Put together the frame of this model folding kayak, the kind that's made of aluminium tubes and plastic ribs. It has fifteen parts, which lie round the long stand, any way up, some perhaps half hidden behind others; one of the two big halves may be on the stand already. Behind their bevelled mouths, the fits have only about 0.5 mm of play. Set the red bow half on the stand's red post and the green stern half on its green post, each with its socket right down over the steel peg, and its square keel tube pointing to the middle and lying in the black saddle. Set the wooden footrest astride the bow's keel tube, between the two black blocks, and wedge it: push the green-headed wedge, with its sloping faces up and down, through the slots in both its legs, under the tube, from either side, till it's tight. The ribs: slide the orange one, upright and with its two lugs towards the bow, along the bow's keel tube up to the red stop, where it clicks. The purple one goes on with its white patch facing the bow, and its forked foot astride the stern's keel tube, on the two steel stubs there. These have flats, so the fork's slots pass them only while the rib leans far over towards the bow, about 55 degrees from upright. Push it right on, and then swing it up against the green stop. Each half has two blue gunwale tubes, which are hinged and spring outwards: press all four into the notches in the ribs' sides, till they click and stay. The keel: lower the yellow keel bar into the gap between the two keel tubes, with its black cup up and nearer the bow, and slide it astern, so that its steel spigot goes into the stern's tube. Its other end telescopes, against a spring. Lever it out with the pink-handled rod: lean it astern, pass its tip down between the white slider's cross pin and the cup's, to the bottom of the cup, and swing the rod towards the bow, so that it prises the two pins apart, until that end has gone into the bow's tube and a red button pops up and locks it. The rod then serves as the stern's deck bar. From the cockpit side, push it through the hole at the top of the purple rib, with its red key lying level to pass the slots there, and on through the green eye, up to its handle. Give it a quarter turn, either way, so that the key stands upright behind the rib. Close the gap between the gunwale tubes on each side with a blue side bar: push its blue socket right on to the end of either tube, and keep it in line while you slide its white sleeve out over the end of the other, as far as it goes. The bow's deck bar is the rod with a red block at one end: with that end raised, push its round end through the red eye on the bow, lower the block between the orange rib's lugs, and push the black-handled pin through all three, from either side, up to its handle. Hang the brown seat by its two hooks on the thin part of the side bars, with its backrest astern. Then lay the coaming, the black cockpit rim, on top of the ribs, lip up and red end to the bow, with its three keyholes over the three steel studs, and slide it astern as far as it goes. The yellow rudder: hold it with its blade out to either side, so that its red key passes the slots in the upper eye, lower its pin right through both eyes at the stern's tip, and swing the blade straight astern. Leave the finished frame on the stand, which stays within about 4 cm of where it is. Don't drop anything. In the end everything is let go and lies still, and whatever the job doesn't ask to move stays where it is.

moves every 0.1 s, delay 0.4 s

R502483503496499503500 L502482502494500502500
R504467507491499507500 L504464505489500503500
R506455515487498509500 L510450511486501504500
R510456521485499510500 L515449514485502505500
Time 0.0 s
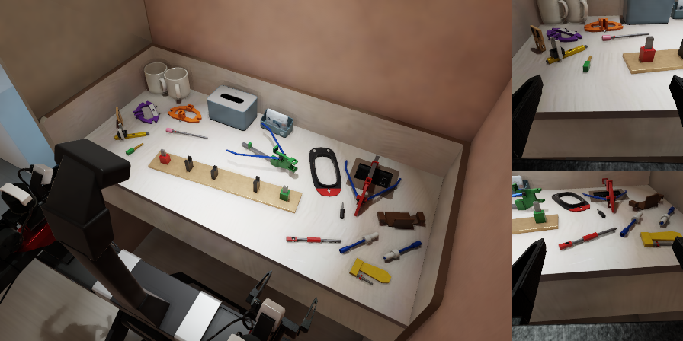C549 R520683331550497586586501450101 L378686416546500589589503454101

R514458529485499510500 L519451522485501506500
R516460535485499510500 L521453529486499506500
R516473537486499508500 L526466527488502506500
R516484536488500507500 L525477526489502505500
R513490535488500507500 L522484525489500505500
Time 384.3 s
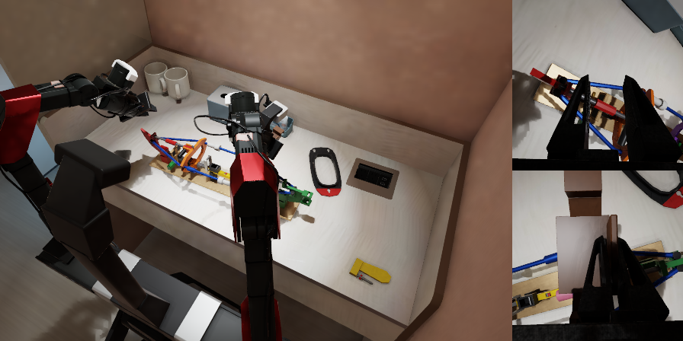C549 R507667422536572559578511439005 L422667456533571563589455504024

R463516507497491500496
R473511505498494499496
R476514503498495499496
R476516502497494499496
R475516502497494499496
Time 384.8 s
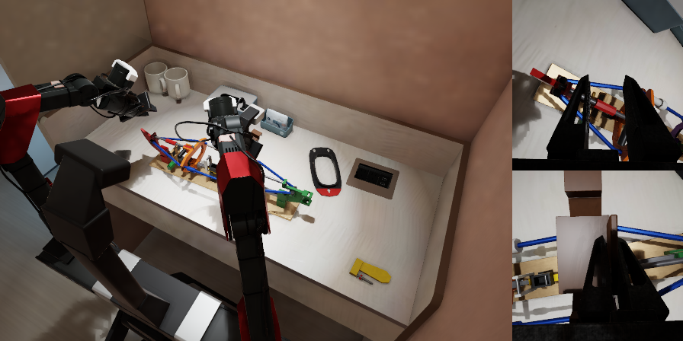C549 R493674426529574560585509448005 L422667456533571563589455504024

R479514502498495499496
R487509501
R491508500
R492508500500498500496
R491509500
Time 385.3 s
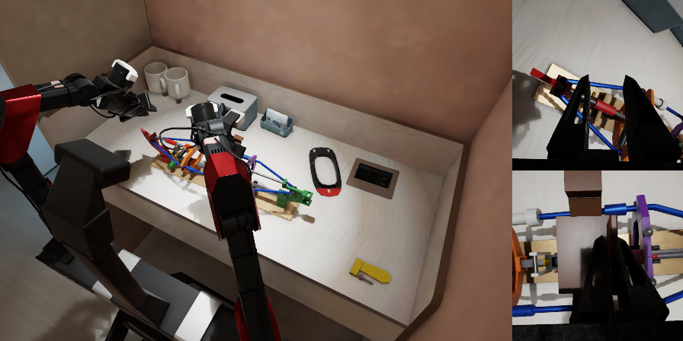C549 R482680427525576560589506455005 L422667456533571563589455504024

R492506500
R493505500
R494504500500499500496
R496506499
R497507499
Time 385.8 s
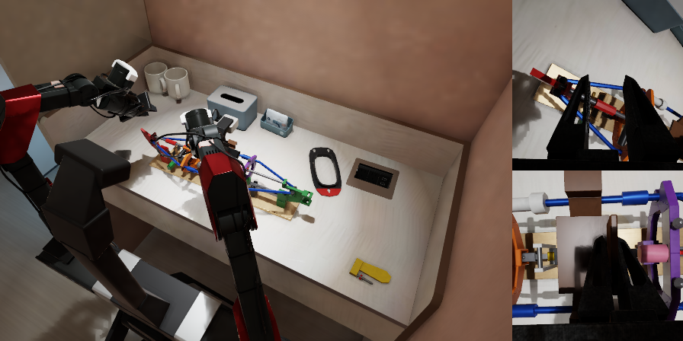C549 R479684427524576560590505457005 L422667456533571563589455504024

R497506499
R497501499
R498498500
R498497500
R498497500
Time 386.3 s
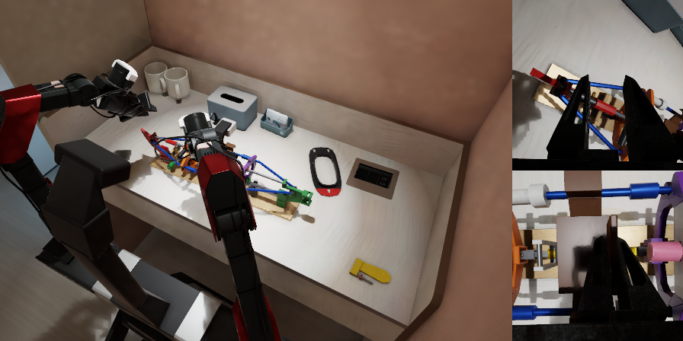C549 R478688427524577559591504458005 L422667456533571563589455504024

R498498499
R498499499
R499498500
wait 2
R501503501499500499496
R501505501499500498496
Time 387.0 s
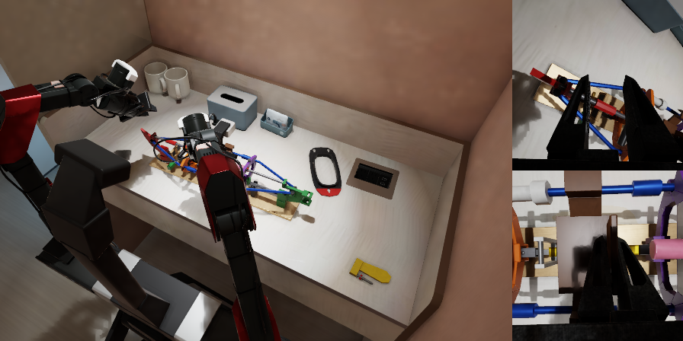C549 R478687427524577560591504458005 L422667456533571563589455504024

R502508502498500497496
R501509502498500497496
R500509501
R500507500
R500505500
R500505500
R501505500
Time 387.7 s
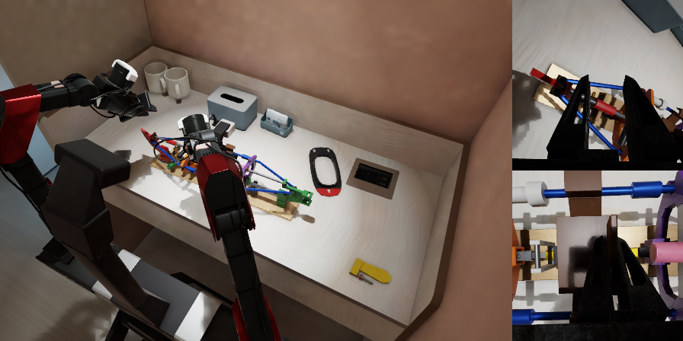C549 R478689428526577559591502458005 L422667456533571563589455504024

R500506500
R500505500
R500504500
R501504500
R501504500
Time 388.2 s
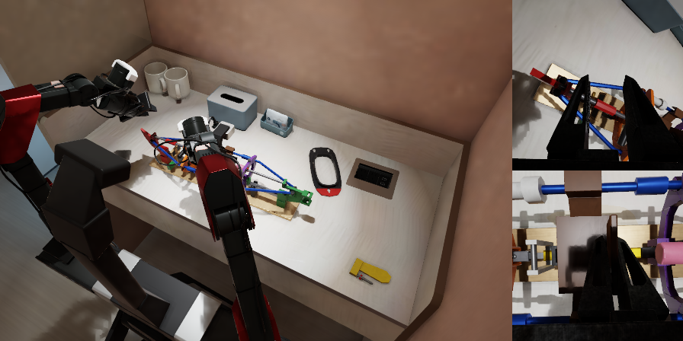C549 R478691428526577559591502458005 L422667456533571563589455504024

R500504500
R500504499
R500504499
R501503500
R501502500
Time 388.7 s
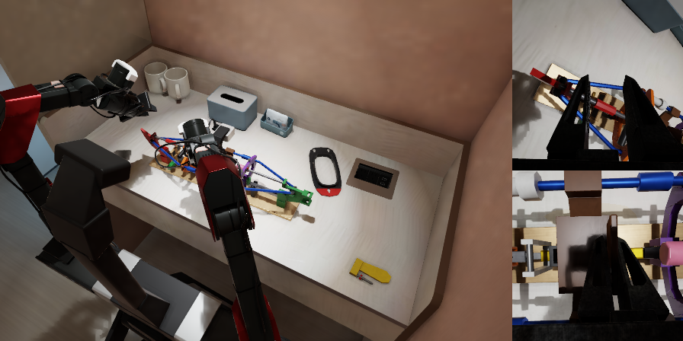C549 R478693428526577559591502458005 L422667456533571563589455504024

R501502500
R501502500
R501502499
hold
R501501500500500500514 L501496501497497496500
R500502500500500500512 L503492503493494492500
R499498498500500500508 L504488505491492489500
R498493496 L504488506490491488500
R497490494 L503487505490491488500
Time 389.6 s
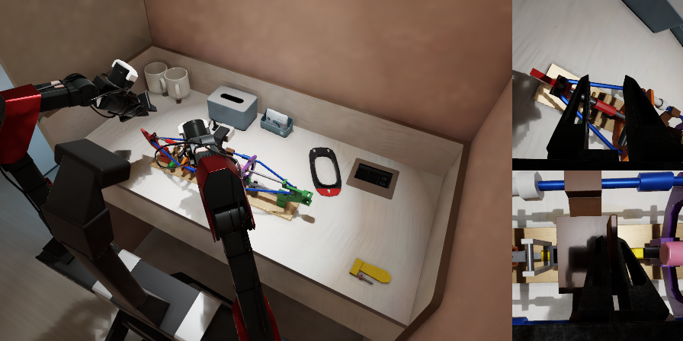C549 R478693428526576559591502458007 L422666456533571562588453506024

R495488493 L503487506490491489500
R495486493 L504486506490491488500
R495485493 L504487506489491488500
R496484493 L504487505489491488500
R497484494 L504487506490491488500
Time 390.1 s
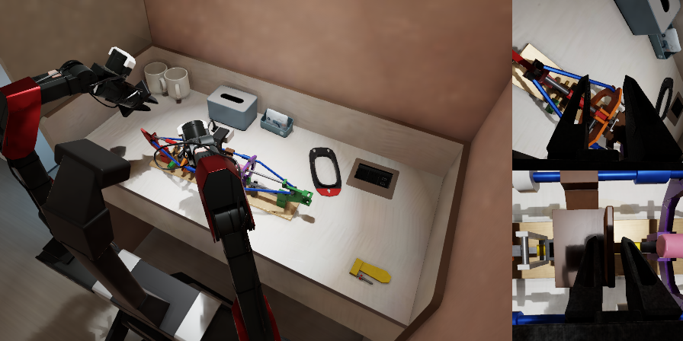C549 R478692425526577558591500458016 L424661457540574555574439528024

R502485496501499502500 L504487506490491489500
R508486497 L503487506490491489500
R519483500502498503500 L504487506490491488500
R528481504504497505500 L504487506490491488500
R534476504506498505500 L503488505491492490500
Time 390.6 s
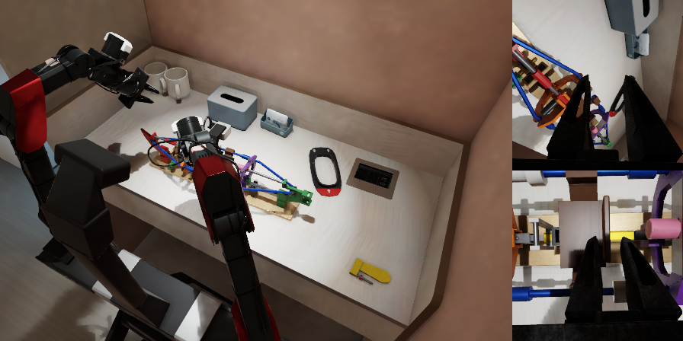C549 R476686423526577558591501459016 L426654459548574547553432551024

R535475501507498504500 L502490505493493491500
R533476500507497504500 L502491504493494492500
R534478499507497503500 L502492504493494492500
R536479500507497502500 L503491505493494492500
R536480500507497502500 L503492504493494492500
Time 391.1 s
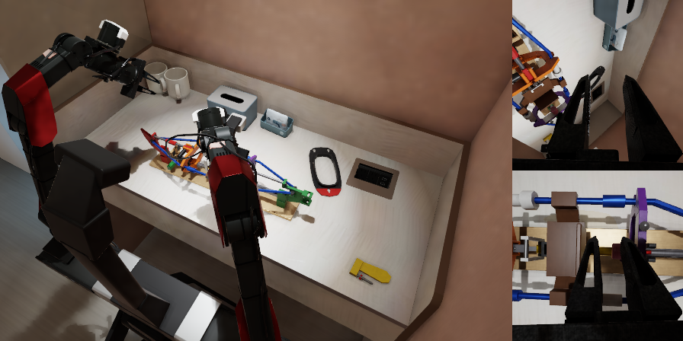C549 R488678424517575564593508465016 L428648461556571543531434569024

R538486502507497501500 L503491505493494492500
R539493504507497500500 L502492504493494492500
R538497504506497499500 L502492505494494492500
R538503504505497499500 L502492504494494493500
R538506505506496498500 L503492504493495493500
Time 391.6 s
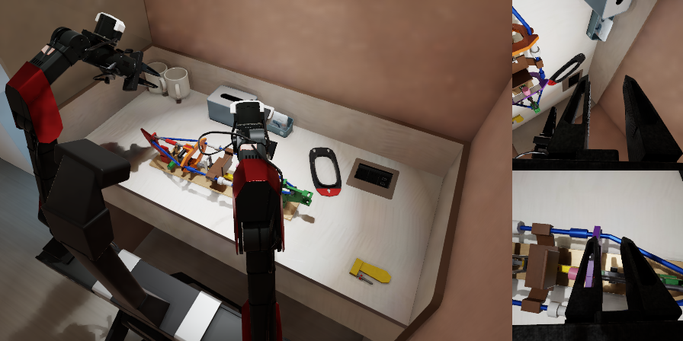C549 R504669425509568573596514475016 L430644462562567540514440579024

R539510505505497498500 L503492504493495492500
R526508503 L501495504496496495500
R525511503502499499500 L501495503497496496500
R527516505503496498500 L502494503495496494500
R536522505503498498500 L502494503495496494500
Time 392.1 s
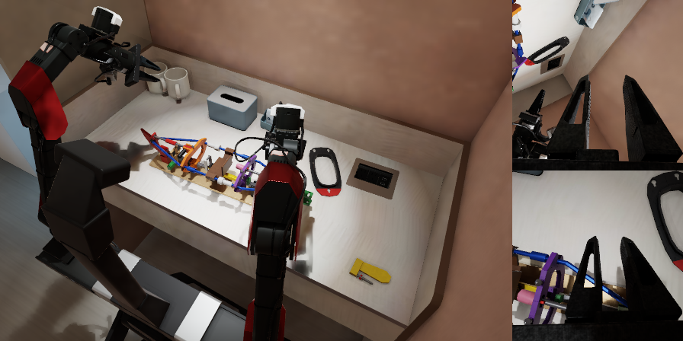C549 R520670428505561579598513484016 L431640463567564538499449586024

R523516503 L500496504497497497500
R520519502500499499500 L501497502499498498500
R522522503501497498500 L501498502498498497500
R531526503501498498500 L501498502498498497500
R522523501 L500497501
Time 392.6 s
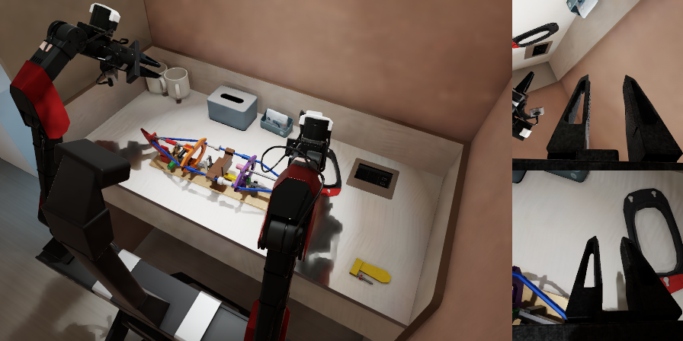C549 R535676430504556582599511488016 L432637464570560538489456589024

R521522500500500499500 L499498500
R523524499502498498500
R529527498502498498500
R521524497
R520524497500499499500
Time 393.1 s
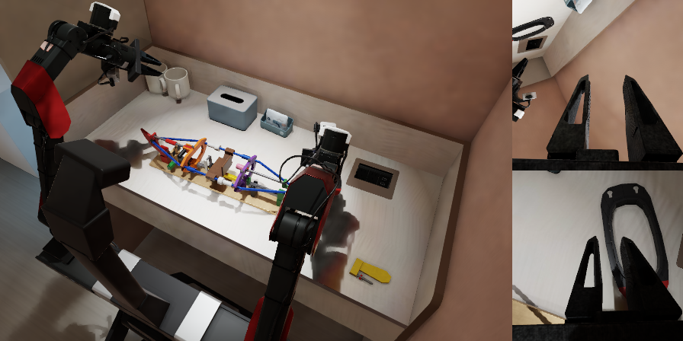C549 R543684432503555583599507492016 L433637465571559538486459590024

R520523497502498498500
R524524495502499498500
R518523495
R513519498500499500500
R510515501
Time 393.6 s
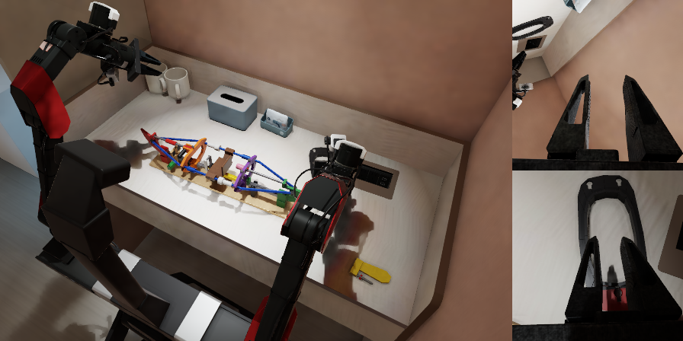C549 R555694431502551586600502497016 L433636465571559539485459590024

R509514501501500500500
R507512501
R506509500501500499500
R505508500
R503507503
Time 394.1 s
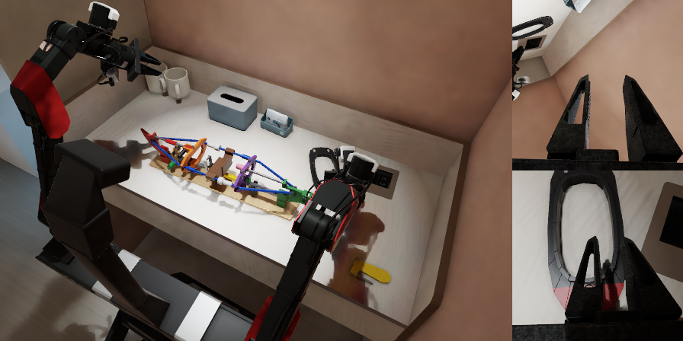C549 R561702431501550587600501498016 L433636465571559539485459590024

R502506505
R501505507
R501502505
R500501503
hold
